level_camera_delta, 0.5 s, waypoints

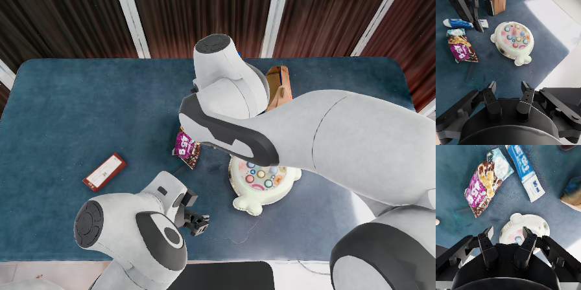R 18 747 374, 9 99 -12, 87 -2 48, 70. L -64 732 166, 40 88 26, 75 -16 -64, 62. Camera 866, 0 90 43, 100 0 0

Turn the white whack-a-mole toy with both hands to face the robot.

R507504509499483500501 L553500499492485503500
